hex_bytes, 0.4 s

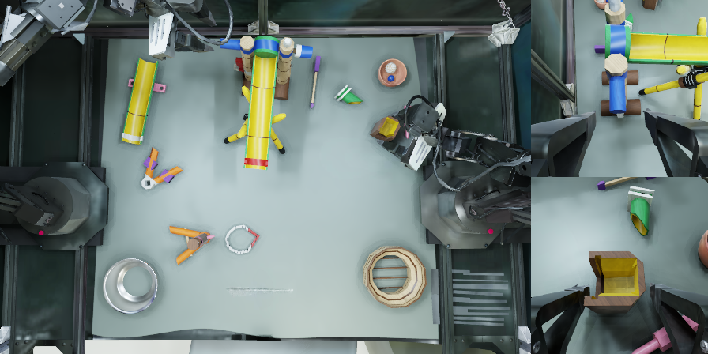R 294 832 177, -63 70 34, 48 0 88, 60. L -103 636 314, 66 75 -5, -12 4 -99, 42. Camera 854, 0 100 7, 100 0 0

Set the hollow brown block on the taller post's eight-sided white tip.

7DC7FC85C7F97FD7FE01A80080080080080080050A
